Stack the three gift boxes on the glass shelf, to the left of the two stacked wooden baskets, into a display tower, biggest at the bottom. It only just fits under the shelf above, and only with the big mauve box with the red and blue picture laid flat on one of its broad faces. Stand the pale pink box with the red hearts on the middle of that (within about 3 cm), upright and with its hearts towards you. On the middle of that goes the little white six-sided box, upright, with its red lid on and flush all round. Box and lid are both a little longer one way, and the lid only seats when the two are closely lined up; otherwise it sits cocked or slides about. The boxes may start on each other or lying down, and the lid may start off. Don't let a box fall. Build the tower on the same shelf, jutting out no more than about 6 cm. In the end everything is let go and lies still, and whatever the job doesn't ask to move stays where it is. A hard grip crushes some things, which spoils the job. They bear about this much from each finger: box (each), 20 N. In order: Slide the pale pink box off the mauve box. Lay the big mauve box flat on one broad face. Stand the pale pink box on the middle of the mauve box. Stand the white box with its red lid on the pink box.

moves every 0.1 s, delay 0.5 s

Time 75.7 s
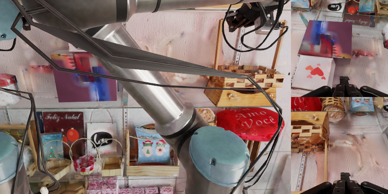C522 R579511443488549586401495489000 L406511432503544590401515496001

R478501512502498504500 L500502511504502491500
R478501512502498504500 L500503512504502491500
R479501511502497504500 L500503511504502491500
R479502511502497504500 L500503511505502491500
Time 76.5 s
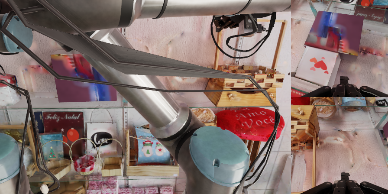C522 R569512448482545587402490485000 L406512438512535593404529501001

R478501511502497504500 L500502511504503490500
R478501512502497504500 L500502511504503490500
R479501511502497504500 L500502511504503490500
R479502512502497504500 L500502511504503490500
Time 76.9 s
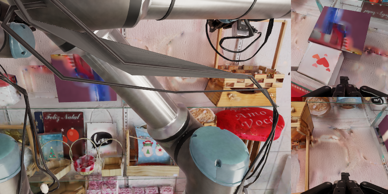C522 R564512451479543588402488483000 L406513441517530594407536505001

R478502512502497504500 L499502511504503490500
R478502512502497504500 L499502512504503489500
R479502511502497504500 L499501511504503490500
R479502511502497504500 L499501512504503490500
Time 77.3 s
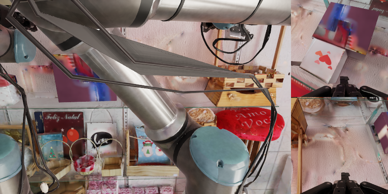C522 R559513454475541588403485480000 L406513443521525594410543509001

R478502511502497504500 L500501512504504490500
R478501512502497504500 L500501512504504489500
R479501511502497504500 L500501511503504490500
R479501511502497504500 L499501511503504490500
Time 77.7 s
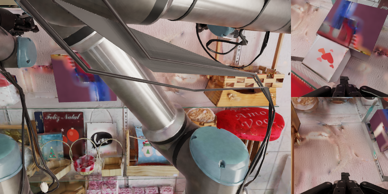C522 R554513456472539588404482477000 L406514446526520595415550513001

R478502511502497504500 L499501511503504490500
R478502512502497504500 L499500512503504489500
R479502511501497504500 L499500511502503490500
R479502512501497504500 L499501512502503490500
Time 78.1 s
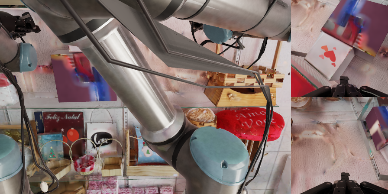C522 R548513459469536588405479475000 L406514449530515594420557517001

R478502512501496505500 L499501512502504490500
R478502512502496505500 L499501512502504490500
R479502511502497505500 L499501511502504490500
R478501511502497504500 L499501511502504490500
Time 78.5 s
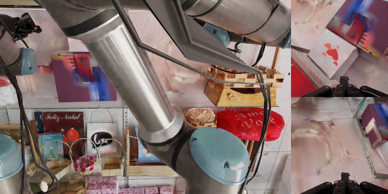C522 R543514462466534588407477472000 L405514451534510593425563521001

R478501511502497504500 L499501511501504490500
R478502511502497504500 L499501512501504490500
R479502511502497504500 L499501511501503490500
R479502511502496504500 L499501511500503491500
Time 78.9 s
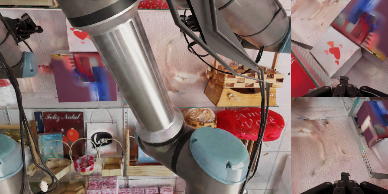C522 R538514464462532587409474469000 L405514454538505592431569524001

R478502511502496504500 L499502511500503491500
R478502511502496505500 L499502512499503491500
R479501511501496504500 L499502512499502491500
R479501511501497504500 L499502512498502491500
